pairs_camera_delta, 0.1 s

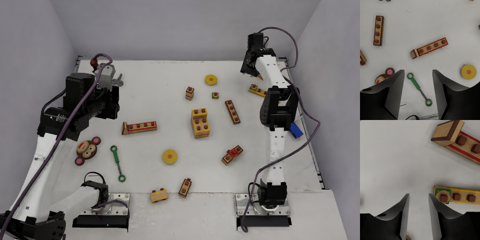R 327 -223 1138, 20 -8 98, 94 31 -17, 30. L -234 -48 791, 16 -34 93, 98 20 -9, 46. Camera 965, 1 -49 -87

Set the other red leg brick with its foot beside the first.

R: position x=+52 y=-10 z=-14 rotation rx=+3.8 ry=+8.3 rz=+8.4 grip=-1 | L: position x=+0 y=+0 z=+0 grip=-1
